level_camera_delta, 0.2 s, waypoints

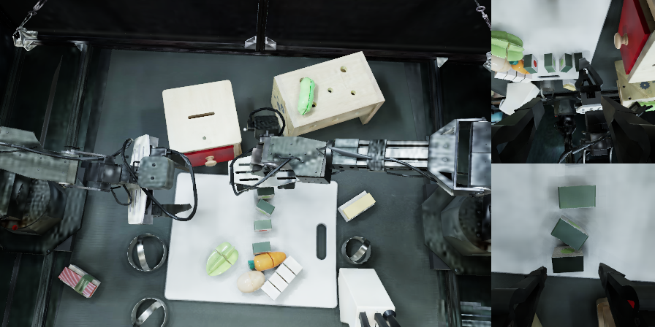R 47 855 212, -3 100 1, -100 -3 -4, 61. L -103 738 181, 75 66 3, 3 -7 100, 61. Camera 903, 1 96 29, 100 -1 0

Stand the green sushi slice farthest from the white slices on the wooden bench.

R505521495499499496500 L500500500500500500500
